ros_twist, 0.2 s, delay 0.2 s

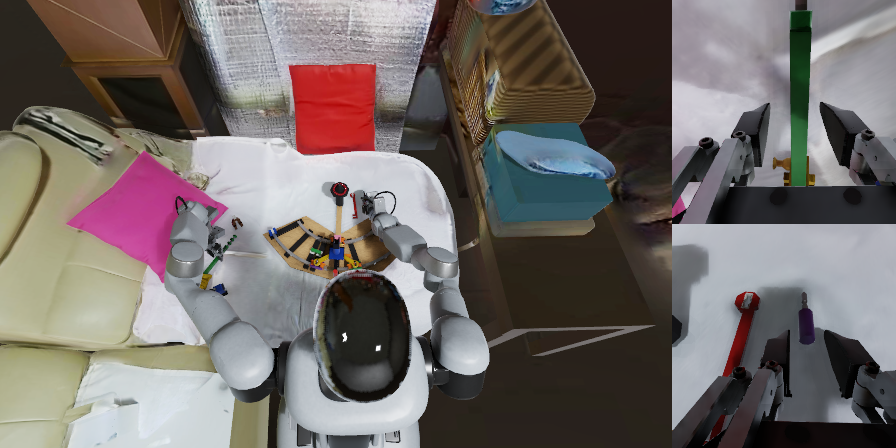R 767 -120 37, 78 14 -61, 17 -99 -1, 29. L 496 526 45, -15 -2 -99, -47 -88 9, 43. Camera -80 34 1396, 47 -1 -88, -2 -100 -1

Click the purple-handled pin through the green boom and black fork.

right_twist: {linear: {x: 0.013, y: 0.001, z: -0.013}, angular: {x: 0.00, y: 0.00, z: 0.00}}
right_gripper: {position: 0.029}
left_twist: {linear: {x: -0.002, y: 0.000, z: -0.001}, angular: {x: 0.00, y: -0.01, z: 0.02}}
left_gripper: {position: 0.000}
